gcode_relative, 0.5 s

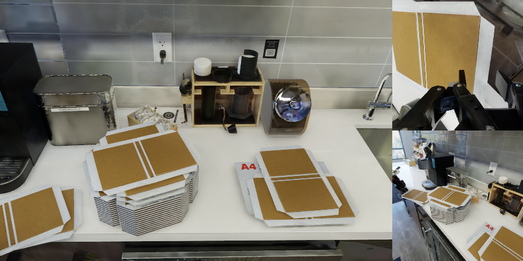R 357 419 28, 37 -56 -74, -41 62 -67, 43. Camera -106 -212 777, 79 1 -62, 3 -100 2

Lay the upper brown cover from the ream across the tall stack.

G91 G1 X0.8 Y-37.1 Z89.7 A2.1 B1.5 C0.7 S54.7
